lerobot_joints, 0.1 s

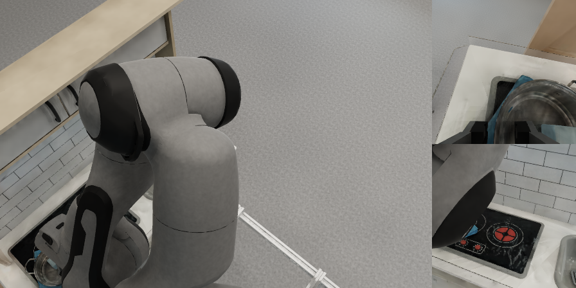R joints -55 36 41 -167 -28 194 -45, 316 97 103, 11 48 -87, 98 9 17, 23. Camera -82 38 1052, 34 -39 -86, -76 -65 0
{"j1.pos": -54.9, "j2.pos": 36.1, "j3.pos": 41.0, "j4.pos": -167.1, "j5.pos": -27.6, "j6.pos": 194.1, "j7.pos": -44.9, "grip.pos": 30}

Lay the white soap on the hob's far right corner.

{"j1.pos": -67.4, "j2.pos": 32.7, "j3.pos": 51.2, "j4.pos": -168.5, "j5.pos": -29.6, "j6.pos": 187.2, "j7.pos": -42.3, "grip.pos": 29}
